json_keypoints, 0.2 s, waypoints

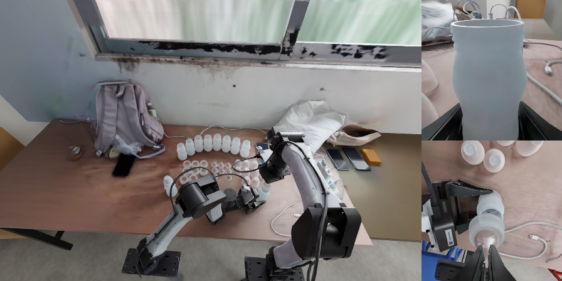R 275 -211 182, 4 1 -100, 34 -94 1, 7. L 274 -210 35, 34 -94 -9, -94 -34 0, 50. Camera -87 -3 799, 67 4 -74, 6 -100 0
{"right": {"points": [270.1, -211.9, 301.7, 270.1, -198.4, 181.6, 279.2, -224.0, 181.8]}, "left": {"points": [232.6, -97.4, 45.3, 240.7, -221.7, 34.8, 306.3, -197.8, 34.6]}}

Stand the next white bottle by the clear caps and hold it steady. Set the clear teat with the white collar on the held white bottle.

{"right": {"points": [273.3, -211.9, 297.3, 272.8, -200.7, 177.3, 280.2, -221.3, 177.4]}, "left": {"points": [233.0, -97.2, 45.3, 260.3, -214.4, 34.8, 286.9, -204.8, 34.6]}}
